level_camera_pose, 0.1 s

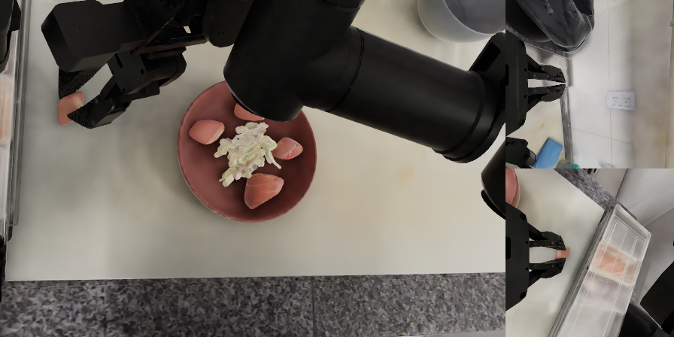R 29 688 208, -40 90 -19, -45 -1 89, 20. L -61 527 337, 6 28 96, 100 2 -7, 4. Camera 716, 33 92 20, 94 -34 0
R507672302460590481455499589020 L485632334506528596600502493004

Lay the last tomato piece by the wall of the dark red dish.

R508672302460590482455498589014
